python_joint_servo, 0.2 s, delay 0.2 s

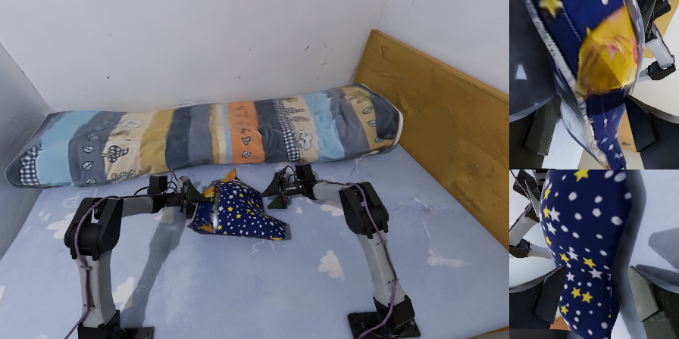R joints 17 141 96 5 -61 52, 452 -86 41, 9 94 -32, -1 -32 -95, 87. L joints -8 128 76 8 65 -48, 426 178 54, 18 -94 -29, 4 -29 96, 87. Camera -80 -4 812, 68 -4 -73, -5 -100 0
right.servo_j([0.304, 2.466, 1.668, 0.085, -1.064, 0.907])
right.gripper.move(0.087)
left.servo_j([-0.131, 2.235, 1.329, 0.138, 1.142, -0.834])
left.gripper.move(0.087)

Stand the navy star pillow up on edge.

right.servo_j([0.398, 2.208, 1.525, 0.147, -1.029, 0.750])
left.servo_j([-0.174, 2.086, 1.210, 0.319, 1.243, -0.673])
